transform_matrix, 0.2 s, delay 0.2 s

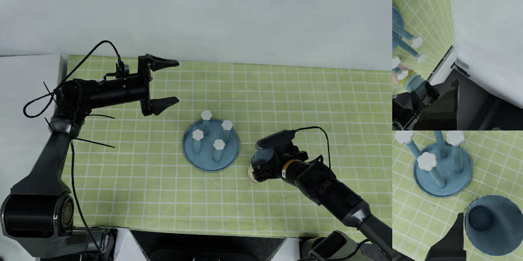R 225 -152 161, 44 21 -87, 43 -90 0, 75. L 364 105 306, 40 -87 -28, 56 0 83, 90. Camera -24 34 945, 38 1 -92, 4 -100 0
right matrix: 0.788 0.427 0.444 0.225 0.374 -0.904 0.205 -0.152 0.489 0.004 -0.872 0.161; gripper: 0.075
left matrix: 0.721 0.564 0.403 0.364 0.490 -0.003 -0.872 0.105 -0.490 0.826 -0.279 0.306; gripper: 0.090

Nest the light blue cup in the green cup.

right matrix: 0.791 0.430 0.436 0.225 0.378 -0.903 0.206 -0.152 0.482 0.002 -0.876 0.141; gripper: 0.062
left matrix: 0.721 0.563 0.403 0.364 0.490 -0.003 -0.872 0.105 -0.490 0.826 -0.278 0.306
